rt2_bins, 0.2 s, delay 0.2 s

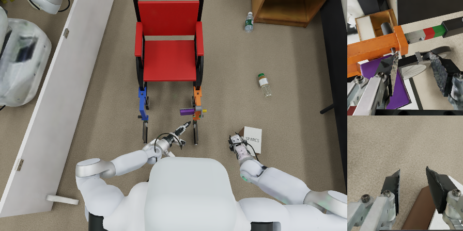R 414 -292 187, 75 10 -65, 38 -87 30, 31. L 481 -42 146, 72 -65 -24, -4 31 -95, 41. Camera 45 21 1440, 35 2 -94, 6 -100 0

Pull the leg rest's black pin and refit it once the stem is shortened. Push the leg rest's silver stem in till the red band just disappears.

0 139 146 129 113 114 166 174 126 124 107 148 140 112 185
